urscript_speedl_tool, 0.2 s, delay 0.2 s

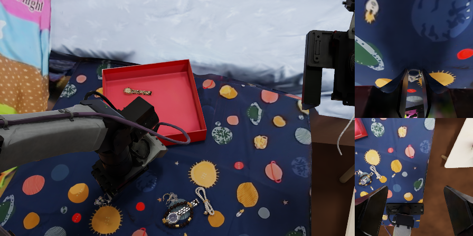R 244 402 294, 6 87 49, 99 -1 -12, 87. L -147 696 263, 0 100 -1, 66 -1 -75, 21. Camera 708, 0 83 55, 100 0 0

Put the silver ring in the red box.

speedl(in_tool([0.000, 0.000, 0.000, 0.00, 0.00, 0.00]), a=5) # right
rq_move(0) # right
speedl(in_tool([-0.003, 0.000, -0.162, 0.01, -0.01, 0.15]), a=5) # left
rq_move(255) # left
